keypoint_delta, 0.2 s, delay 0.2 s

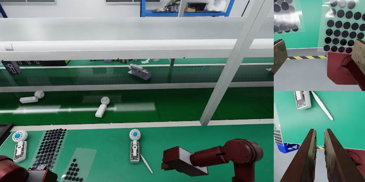R 117 575 227, -53 82 19, 82 56 -12, 7. L -359 607 171, 0 99 14, 100 0 0, 74. Base. Head 0 38. Camera 705, 0 62 78, 100 0 0

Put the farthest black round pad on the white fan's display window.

R500500500504502500497497501 L500500500 B519496500 E500500
